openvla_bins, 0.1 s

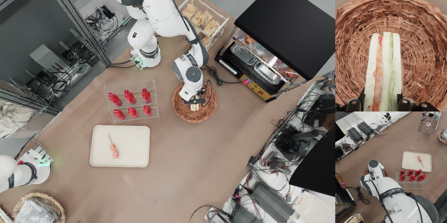R 166 -104 1122, 17 19 97, -99 7 15, 37. Camera 1214, 0 -21 -98

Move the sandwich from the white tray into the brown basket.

128 129 133 127 128 129 0
